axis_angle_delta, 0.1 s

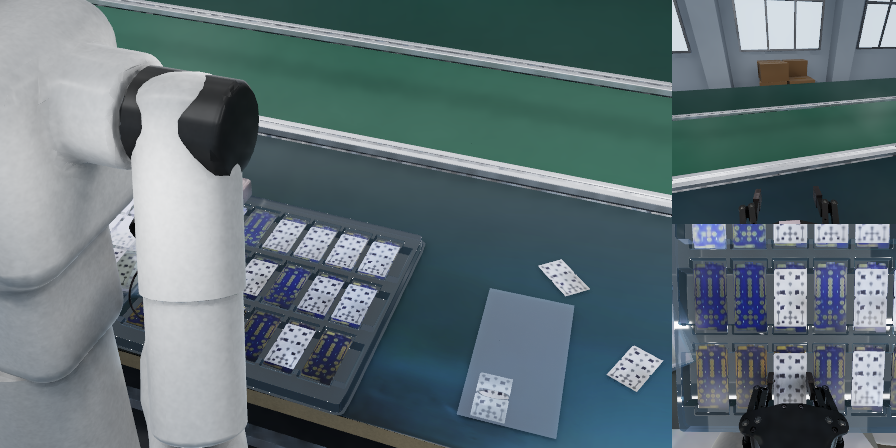R 223 -97 34, 34 0 -94, -1 -100 0, 43. L 565 237 174, 95 -13 -30, -13 -99 1, 71. Camera -499 -550 830, 74 28 -60, 36 -93 0

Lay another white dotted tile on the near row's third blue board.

right position: -0.1 0.1 -0.3; rotation: 0.20 0.58 0.79 0.2; gripper: 3.9
